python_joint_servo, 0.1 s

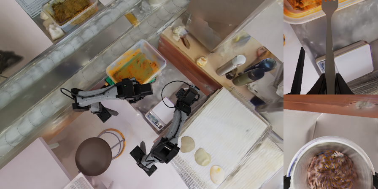R joints 16 121 97 -27 5 6, 538 -116 110, 62 8 -78, 14 -99 1, 77. L joints -33 93 102 -87 -3 -105, 270 82 240, 20 -7 -98, 93 -30 21, 13. Camera 183 -34 1027, 13 14 -98, 74 -68 0
right.servo_j([0.272, 2.116, 1.688, -0.475, 0.088, 0.098])
right.gripper.move(0.077)
left.servo_j([-0.578, 1.627, 1.774, -1.513, -0.046, -1.837])
left.gripper.move(0.013)

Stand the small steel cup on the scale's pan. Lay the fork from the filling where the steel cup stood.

right.servo_j([0.273, 2.125, 1.689, -0.476, 0.087, 0.096])
right.gripper.move(0.068)
left.servo_j([-0.578, 1.599, 1.788, -1.511, -0.070, -1.822])
left.gripper.move(0.000)
